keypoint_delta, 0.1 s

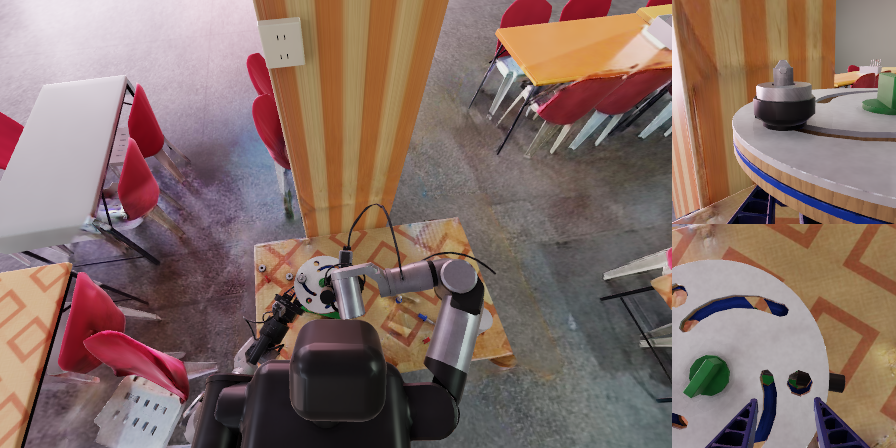R 8 1009 325, -3 89 45, 100 6 -5, 37. L -146 1111 352, 51 -20 84, 86 1 -52, 16. Camera 1314, -2 88 48, 100 2 0

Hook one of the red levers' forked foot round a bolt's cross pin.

R511504496510501501501499496 L500500500487500508513500492
